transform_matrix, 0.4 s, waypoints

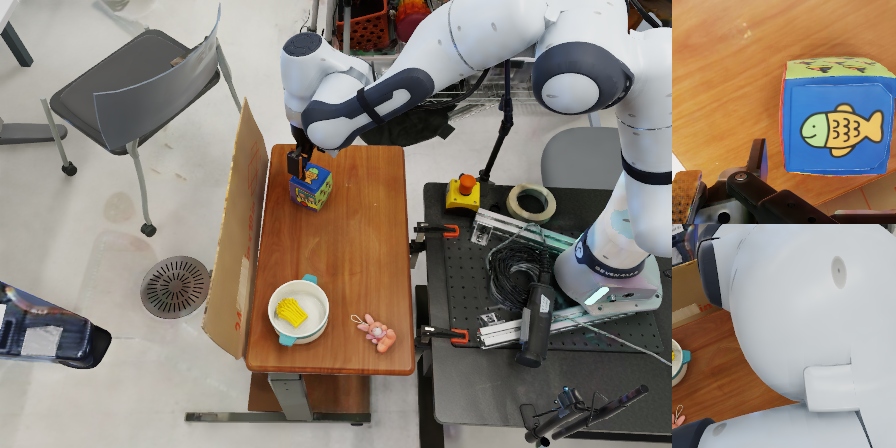R 628 -178 119, 0 0 -100, 40 91 0, 88. Camera 501 565 1081, 5 -52 -85, -100 -9 -1
matrix: -0.915 0.404 -0.001 0.628 0.404 0.915 0.000 -0.178 0.000 0.000 -1.000 0.119; gripper: 0.088

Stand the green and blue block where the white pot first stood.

matrix: -0.912 0.411 -0.001 0.634 0.411 0.912 0.000 -0.179 0.001 0.000 -1.000 0.056
